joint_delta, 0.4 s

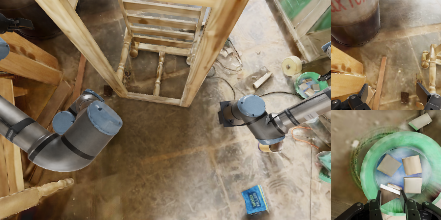R joints -153 -136 -89 -45 90 88, 197 -1130 106, 0 0 -100, -48 88 0, 38. L joints -45 -54 -110 -85 70 41, 378 522 605, 48 -1 -88, 0 -100 2, 88. Camera -151 -25 1229, 20 -1 -98, -10 -100 -1

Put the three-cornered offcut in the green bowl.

R495490510499500507462 L500500500500500500501
